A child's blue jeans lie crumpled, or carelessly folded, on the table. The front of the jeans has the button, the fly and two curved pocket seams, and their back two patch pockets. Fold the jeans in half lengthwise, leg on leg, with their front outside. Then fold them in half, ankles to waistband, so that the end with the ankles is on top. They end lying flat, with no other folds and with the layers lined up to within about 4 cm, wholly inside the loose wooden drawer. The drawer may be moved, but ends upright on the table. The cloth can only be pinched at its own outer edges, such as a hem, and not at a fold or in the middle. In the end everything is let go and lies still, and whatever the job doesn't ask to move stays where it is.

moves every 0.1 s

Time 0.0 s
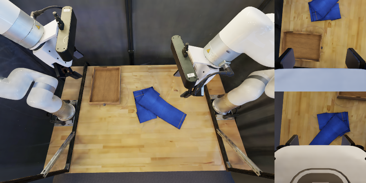C565 R540617312468594493513497401089e662584298 L444607329538592507489496599089e326595323

R498500502e499499503
R494499507498499501500e496495510
R487499513495498501500e491490521
R480502522494498501500e484486531
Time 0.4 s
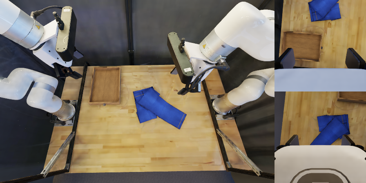C565 R538617315467594490515495401089e661582301 L444607329538592507489496599089e326595323

R472509528493498500500e477485539
R466520532492498499500e469486543
R461533536492498497500e460490545
R458549538494499495500e452495545
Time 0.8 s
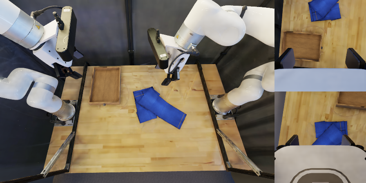C565 R521626329468592479519485403089e646577320 L444607329538592507489496599089e326595323

R456566537496499494500e445502541
R460582535498499492500e439509534
R465594532502499490500e435516526
R472600526505497489500e435523518
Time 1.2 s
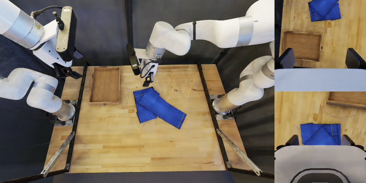C565 R504659343478595480521484403089e622581333 L444607329538592507489496599089e326595323

R480603521507496488500e437528510
R488600521508496488500e442531503
R495592518509495490500e450532497
R500579516510495491500e460530493
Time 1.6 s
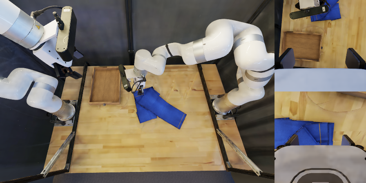C565 R499698350493599491527493404089e601593334 L444607329538592507489496599089e326595323

R504563514509495492500e468526492
R503545511507495495500e478520492
R503527507505497497500e488512495
R502510504e495505498
